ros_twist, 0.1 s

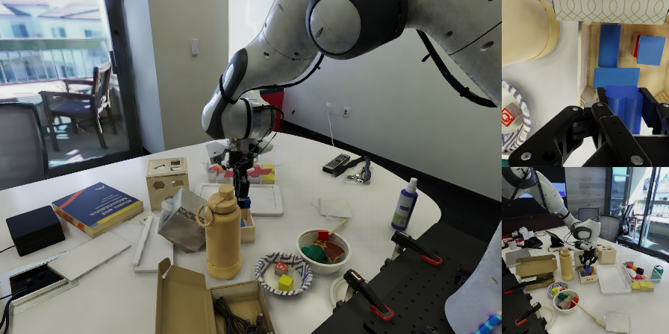R 628 38 122, -11 12 -99, 88 -46 -15, 36. Camera 31 519 634, 67 -59 -46, -65 -76 3

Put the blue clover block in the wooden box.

twist: {linear: {x: 0.009, y: 0.000, z: -0.024}, angular: {x: 0.00, y: 0.00, z: 0.00}}
gripper: {position: 0.000}
